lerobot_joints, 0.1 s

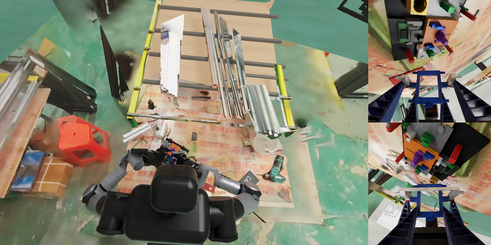R joints -26 -46 57 -127 -17 44 79, 309 30 153, 45 59 -67, -88 16 -46, 45. L joints -12 41 -26 -119 58 59 -19, 322 50 135, 28 -61 -74, 88 -15 46, 86. Camera 10 -49 1379, 42 1 -91, 5 -100 1
{"right_j1.pos": -25.9, "right_j2.pos": -46.0, "right_j3.pos": 56.7, "right_j4.pos": -127.2, "right_j5.pos": -17.3, "right_j6.pos": 44.1, "right_j7.pos": 78.7, "right_grip.pos": 44, "left_j1.pos": -12.3, "left_j2.pos": 41.2, "left_j3.pos": -25.8, "left_j4.pos": -118.9, "left_j5.pos": 58.4, "left_j6.pos": 59.0, "left_j7.pos": -18.5, "left_grip.pos": 84}

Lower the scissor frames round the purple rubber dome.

{"right_j1.pos": -26.1, "right_j2.pos": -45.9, "right_j3.pos": 56.8, "right_j4.pos": -127.6, "right_j5.pos": -17.5, "right_j6.pos": 43.9, "right_j7.pos": 78.6, "right_grip.pos": 32, "left_j1.pos": -12.3, "left_j2.pos": 41.2, "left_j3.pos": -25.8, "left_j4.pos": -118.9, "left_j5.pos": 58.4, "left_j6.pos": 59.0, "left_j7.pos": -18.5, "left_grip.pos": 71}
